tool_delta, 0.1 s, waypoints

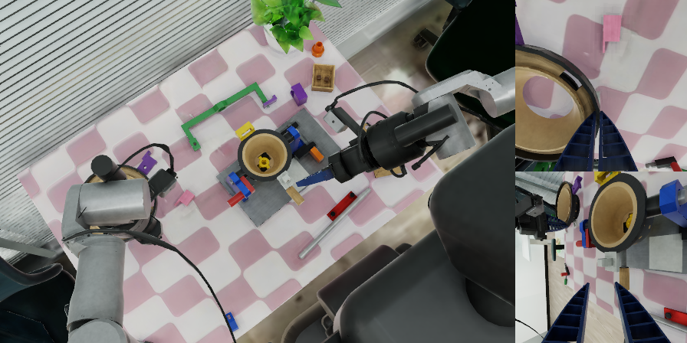R 100 960 226, -76 62 -20, 50 76 42, 33. L -241 1044 148, 0 100 0, 82 0 -57, 4. Camera 1120, 0 97 25, 100 0 0

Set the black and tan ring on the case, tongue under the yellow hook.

R508476483506504501501 L517506479500499499496
